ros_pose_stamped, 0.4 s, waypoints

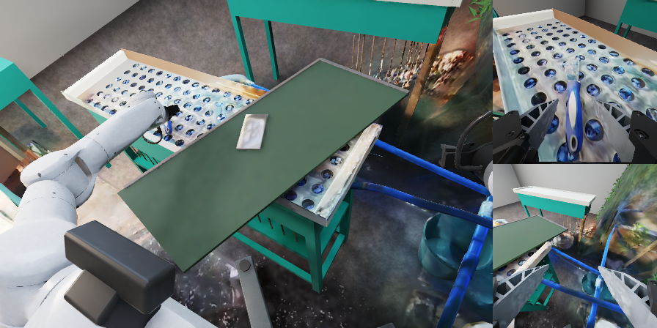R 553 -299 220, 78 21 -60, 27 -96 2, 82. L 550 607 45, 47 53 -71, 72 -69 -3, 57. Camera 66 -187 744, 45 44 -78, 47 -85 -21
right_pose: {position: {x: 0.5535, y: -0.2991, z: 0.2199}, orientation: {x: -0.884, y: -0.129, z: -0.446, w: 0.052}}
right_gripper: {position: 0.0821}
left_pose: {position: {x: 0.5496, y: 0.6069, z: 0.0450}, orientation: {x: -0.852, y: -0.357, z: -0.345, w: 0.164}}
left_gripper: {position: 0.0571}

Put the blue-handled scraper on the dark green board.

left_pose: {position: {x: 0.5519, y: 0.6112, z: 0.0241}, orientation: {x: -0.853, y: -0.358, z: -0.343, w: 0.165}}
left_gripper: {position: 0.0521}
